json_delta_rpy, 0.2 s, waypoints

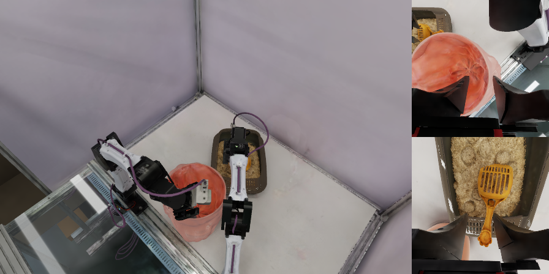R 419 30 148, 40 34 -85, 65 -76 0, 52. L 94 -52 303, 53 -48 -70, -73 -67 -9, 51. Camera -155 -346 1200, 44 42 -79, 69 -72 0

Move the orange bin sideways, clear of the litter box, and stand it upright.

{"right": {"position": {"x": -0.2, "y": -0.2, "z": -0.1}, "rotation": {"roll": 0.0, "pitch": 0.1, "yaw": 0.0}}, "left": {"position": {"x": -1.7, "y": -16.5, "z": -9.6}, "rotation": {"roll": 0.0, "pitch": 0.2, "yaw": -0.7}, "grip": 0.60}}
